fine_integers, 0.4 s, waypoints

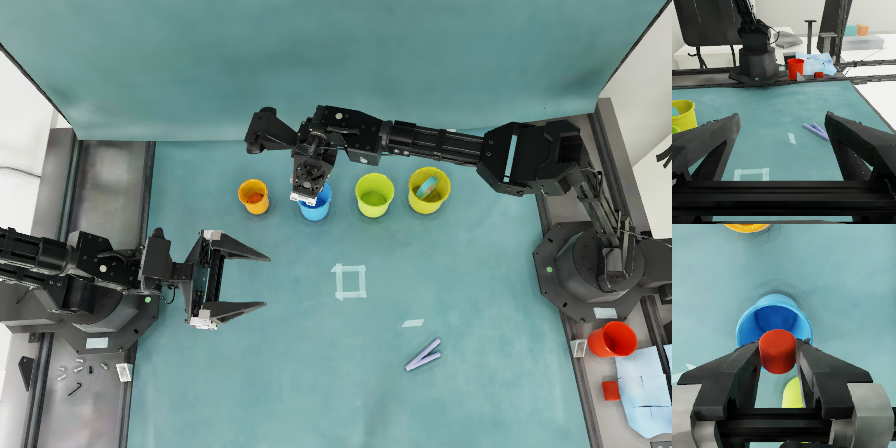R 189 60 125, 5 16 -99, 95 -31 0, 23. L -30 145 219, -11 -99 1, -99 11 -1, 66. Camera -240 20 976, 37 0 -93, -6 -100 -2
18872,6030,12470,-24526,-17890,-2075,2283,-3039,14547,21907,11217,-12551,11381,6590

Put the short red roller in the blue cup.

18160,5690,8726,-24464,-17866,-2203,0,-3042,14539,21927,11219,-12542,11380,6656
